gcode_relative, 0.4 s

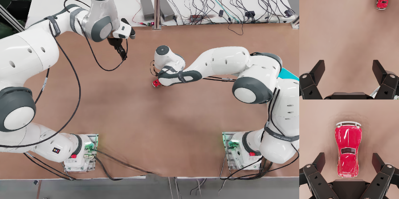R 449 -14 29, 0 0 -100, -86 -51 0, 87. L 489 227 296, 0 0 -100, -85 -52 0, 87. Camera -61 46 1030, 34 2 -94, -2 -100 -3

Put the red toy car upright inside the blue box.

T1 G91 G1 X0.2 Y-0.8 Z-9.3 A0.0 B0.0 C0.0 S83.6
T2 G91 G1 X0.0 Y0.0 Z0.0 A0.0 B0.0 C0.0 S87.6
